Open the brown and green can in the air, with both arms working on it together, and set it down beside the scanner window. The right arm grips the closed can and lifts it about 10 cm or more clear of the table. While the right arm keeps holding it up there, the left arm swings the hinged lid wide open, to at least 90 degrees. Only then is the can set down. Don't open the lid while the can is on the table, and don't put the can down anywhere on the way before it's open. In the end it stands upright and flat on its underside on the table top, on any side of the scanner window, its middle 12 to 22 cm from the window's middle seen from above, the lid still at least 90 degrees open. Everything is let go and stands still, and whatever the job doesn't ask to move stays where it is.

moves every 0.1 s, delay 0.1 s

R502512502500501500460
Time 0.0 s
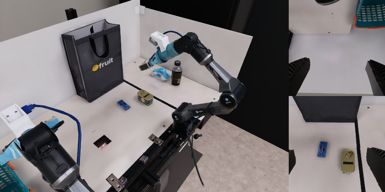C541 R504621447441565547563500578096 L410621340444565552433502425097

R503524504500503500460
R505540507499505499460
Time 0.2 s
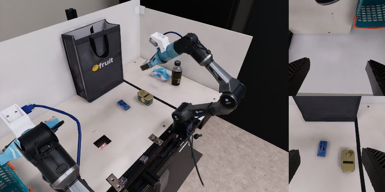C541 R504625447442566547563501577063 L410621340444565552433502425097

R506547509499506499467
R509555512499508499479
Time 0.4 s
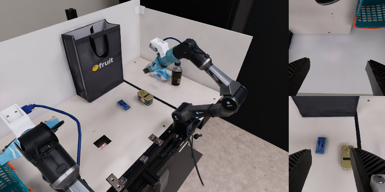C541 R505633448444568547565502576038 L410621340444565552433502425097

R510558513499508498492
R511561513498509498500
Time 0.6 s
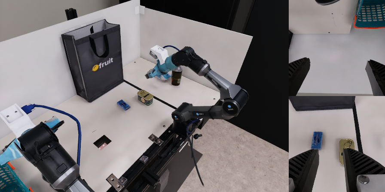C541 R507644450448570548569502572031 L410621340444565552433502425097

R511561513498508497500
R512561512498508497500
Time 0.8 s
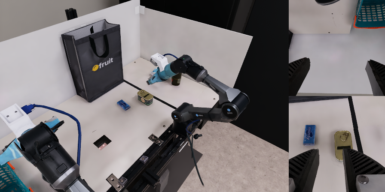C541 R509655451452573549573502569031 L410621340444565552433502425097

R512560511498508497500
R510556510499507498500
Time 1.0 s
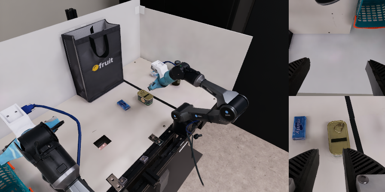C541 R512666452456575549576501565031 L410621340444565552433502425097

R510552509499507498500
R509542509499506499500
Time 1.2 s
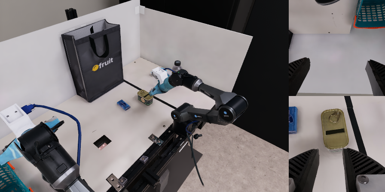C541 R513676453459576549578501563031 L410621340444565552433502425097

R508534508499505498500
R505519507501503499500
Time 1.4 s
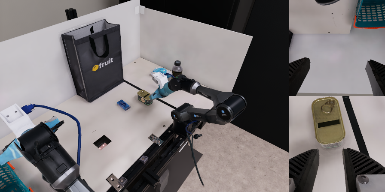C541 R515682454462578550580501560031 L410621340444565552433502425097

R501508504
R500501504
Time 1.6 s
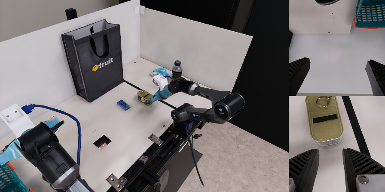C541 R515684454462578550580501559031 L410621340444565552433502425097

R500500503
R500500503
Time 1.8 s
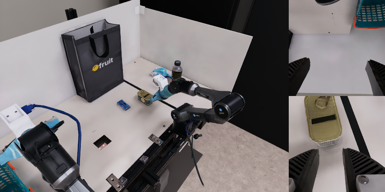C541 R515684455462577551581501558031 L410621340444565552433502425097

R500501502
hold
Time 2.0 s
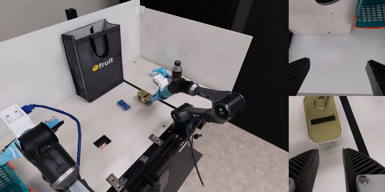C541 R515684455462577551581501558031 L410621340444565552433502425097

hold
hold
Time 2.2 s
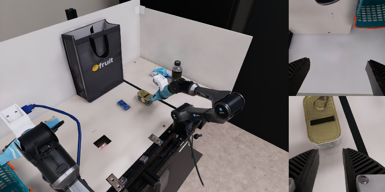C541 R515684455462577552581501558031 L410621340444565552433502425097

hold
hold
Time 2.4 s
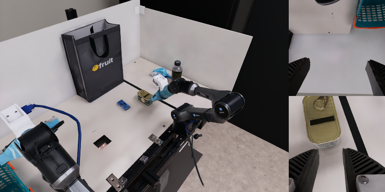C541 R515684455462577551581501559031 L410621340444565552433502425097

R499505499500499500500
R497510497500498500500
R497518498
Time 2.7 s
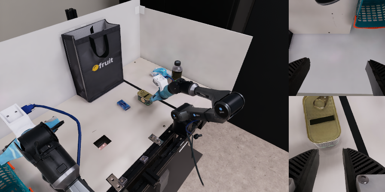C541 R515685455462577551581500559031 L410621340444565552433502425097

R497523500
R496520504501499501500
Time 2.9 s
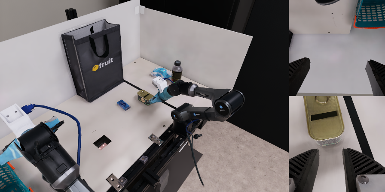C541 R515688454462577550580500560031 L410621340444565552433502425097

R493514507
R489506510503498503500
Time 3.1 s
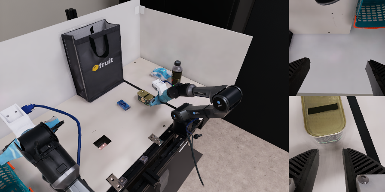C541 R514693455461578550579500561031 L410621340444565552433502425097

R487502513504499504500
R483499517506499505500
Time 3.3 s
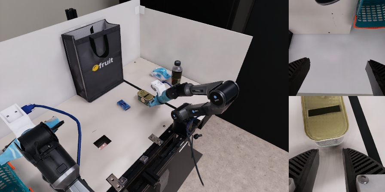C541 R512694457460576551578500562031 L410621340444565552433502425097

R479498521507499506500
R473497526510498508500
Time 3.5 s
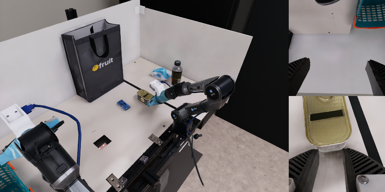C541 R509694460458574553578500562031 L410621340444565552433502425097

R469495530511498510500
R468494531513498511500
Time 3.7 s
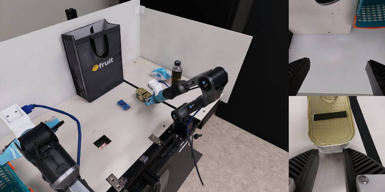C541 R505695464454570555577500563031 L410621340444565552433502425097

R468493531514499512500
R470492529515499513500
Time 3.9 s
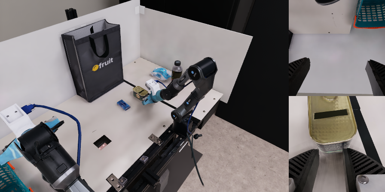C541 R500696468450564558576501565031 L410621340444565552433502425097

R473491527515499513500
R480491522513500511500
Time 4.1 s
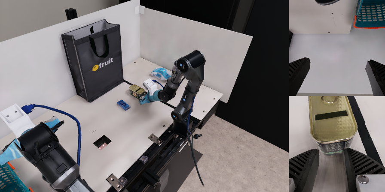C541 R495696472446556562576501565031 L410621340444565552433502425097

R485491517511500509500
R491492511508500506540
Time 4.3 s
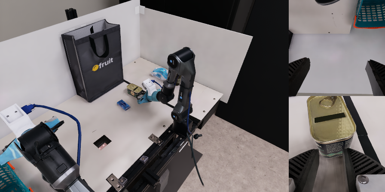C541 R492695475443550565576502566031 L410621340444565552433502425097

R496493507505500504540
R498495505503501502540
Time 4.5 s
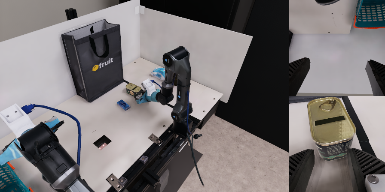C541 R491694476441547566575502566063 L410621340444565552433502425097

R499497503502500500521
R500498502501500500509
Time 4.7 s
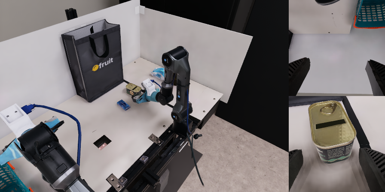C541 R491694476441546566575502566083 L410621340444565552433502425097

R501498503
R500498502
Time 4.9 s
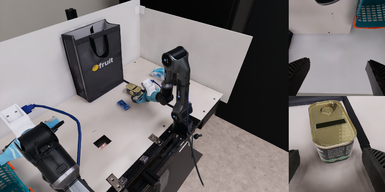C541 R491694476441546566575502566084 L410621340444565552433502425097

R500498502
R500498502
R500498502
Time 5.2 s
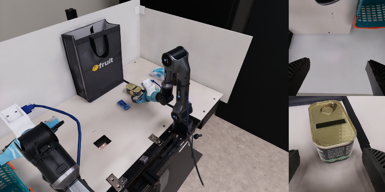C541 R491694476441546566575501566084 L410621340444565552433502425097

R500498502
R499498501
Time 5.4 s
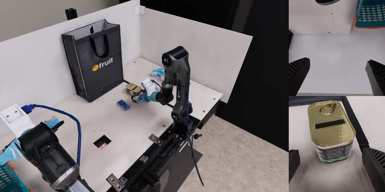C541 R491694477441546567575501566084 L410621340444565552433502425097

hold
hold
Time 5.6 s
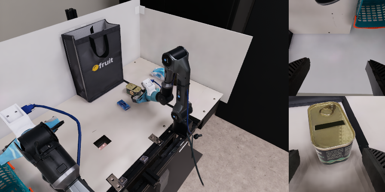C541 R491693477441545567575501566084 L410621340444565552433502425097

hold
hold
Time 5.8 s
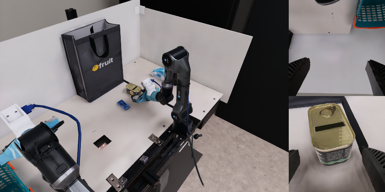C541 R491693477441545567575501566084 L410621340444565552433502425097

hold
R493499509502488502500
R487496519505475505500
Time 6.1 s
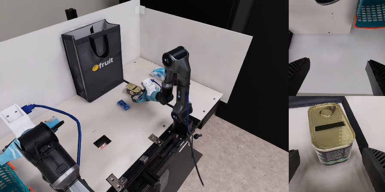C541 R491693478440545566574501567084 L410621340444565552433502425097

R483496517504477505500
R481495507502484504500
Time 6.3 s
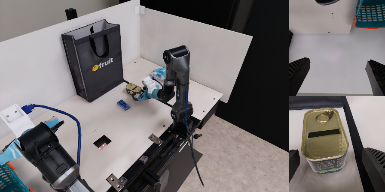C541 R488693483430542558564499577084 L410621340444565552433502425097

R487498500500493503494
R495501500498499502494
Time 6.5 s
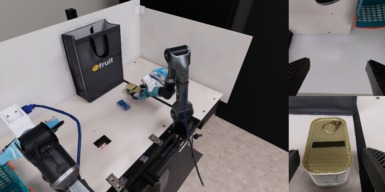C541 R486691483426539555559499580082 L410621340444565552433502425097

R498503499
R499503498
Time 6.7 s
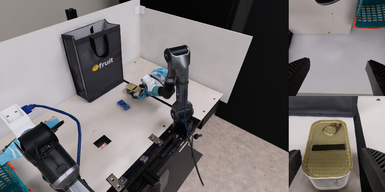C541 R486691483426539555559500580079 L410621340444565552433502425097

R499503499
R499503499
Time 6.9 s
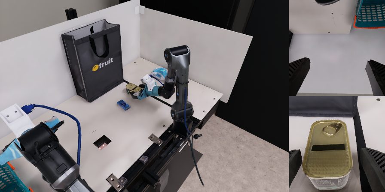C541 R486691483426540555560500580078 L410621340444565552433502425097

R499502499499500501460
R499501499499500501460
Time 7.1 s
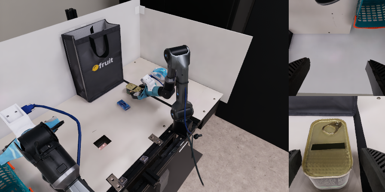C541 R486692483426540554560501580065 L410621340444565552433502425097

R499499499500500501460
R500499500500500500460
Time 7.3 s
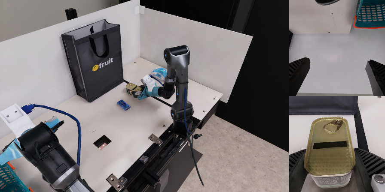C541 R486692483426540554560502580052 L410621340444565552433502425097

R500499500500500500460
R500499500500500500460
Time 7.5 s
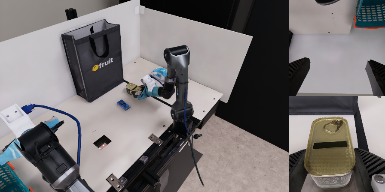C541 R486692483426540554560502580052 L410621340444565552433502425097

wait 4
R501486497504496501490 L504502507500505502484
R503474495507493502490 L508503515500511504484
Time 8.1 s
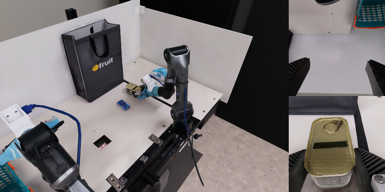C541 R486692482426541553559502581052 L411622341445565552433502426090

R499458486511487504490 L513504525500518506490
R494447479514484506490 L515502531500523508500
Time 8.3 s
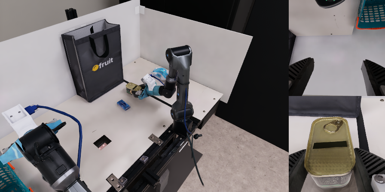C541 R486687481422537551554499584052 L412624343448565555427499431081

R485443467515479506490 L521502539501528508500
R480443459514477506490 L525502543501531508500
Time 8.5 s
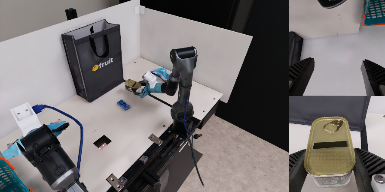C541 R484678477416531545545493589052 L416625348453564561419496442080

R475447452513474506490 L527503545500532508500
R472449450513473506490 L526505546499532508500
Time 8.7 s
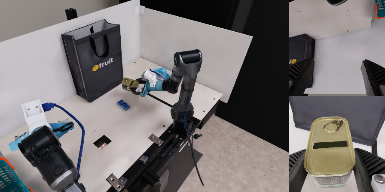C541 R481671469410528534532488594052 L420625355462563568410491458080

R469454445511472505490 L526507546498531507500
R467459440510470504490 L527508545498531507500
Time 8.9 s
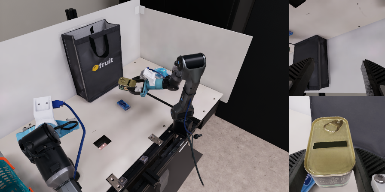C541 R476664461406525522518483597052 L425627362472563572404487475080

R467467437508469502490 L527508545498531507500
R467472436508469502490 L527508544498531507500
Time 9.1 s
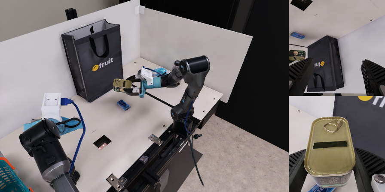C541 R470660450403524506501478598052 L430629368483564575402483492080

R468476435507468501490 L527509544498531508500
R469479434506468500490 L528508544499531508500
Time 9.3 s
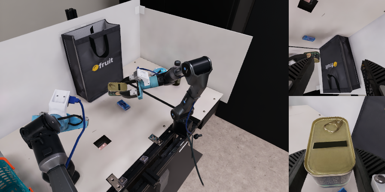C541 R465657439404526489483475595052 L434632374494567574403479510080

R470482434505469500490 L527507544500531508500
R470485435504470499490 L526508544501531508500
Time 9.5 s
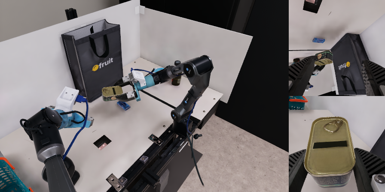C541 R460654427408527472464471589052 L439635381504568573407476528080

R472490441504473498490 L523510540501529508500
R473492447504476498490 L520510536501527508500
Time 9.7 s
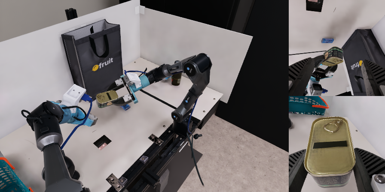C541 R456653416415529456449470580052 L443639387514570570414473544080

R478493459503482499490 L516509531502522507500
R481494467502486500490 L514509526501519505500
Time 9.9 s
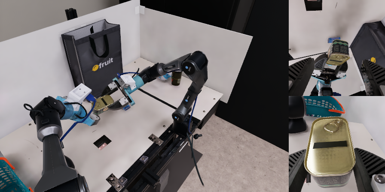C541 R452653407422532446438469572052 L445641391520572567423470556080

R487495482501492500490 L511507521501515504500
R491495494 L509505517501512503500
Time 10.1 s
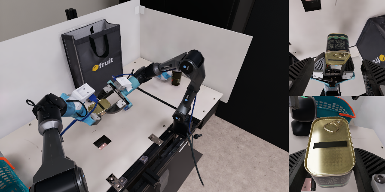C541 R451653402426533441432469567052 L447643394524573565429468562080

R494495502 L507502511501508501500
R495495503 L506499507501505499500
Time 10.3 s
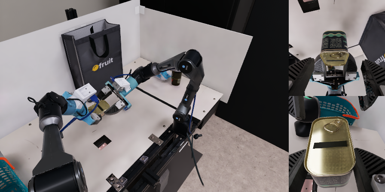C541 R451653402427534441432469566052 L447645396525573563433466566080

R495494503 L505497505501502498500
R495494503499502502490 L505496504
